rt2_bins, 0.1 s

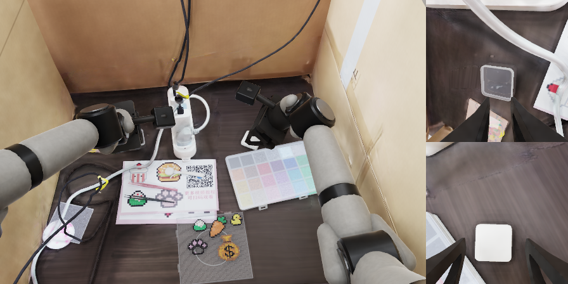R 611 -85 38, 21 48 -85, 91 -41 -1, 59. L 583 195 64, 41 -4 -91, -90 -20 -40, 21. Camera 39 11 827, 57 0 -82, 0 -100 0

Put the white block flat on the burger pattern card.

0 128 128 128 128 128 128 86 127 128 130 128 131 127 194
